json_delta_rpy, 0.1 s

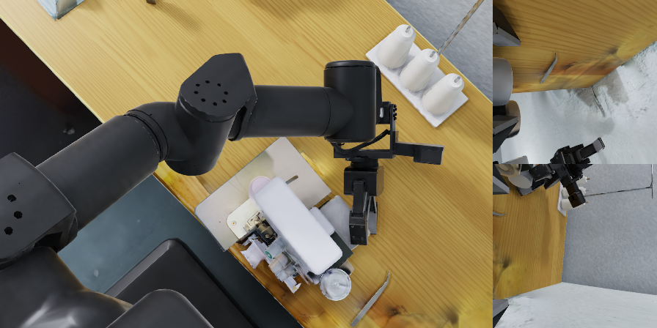R 252 -226 169, 95 15 -28, 16 -99 2, 107. L 376 -44 55, -63 -72 -30, -47 3 88, 80. Camera 165 18 1053, 15 16 -98, 74 -67 0

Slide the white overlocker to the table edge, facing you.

{"left": {"position": {"x": 8.9, "y": 11.4, "z": 13.4}, "rotation": {"roll": -0.7, "pitch": -0.4, "yaw": 2.8}, "grip": 0.77}}
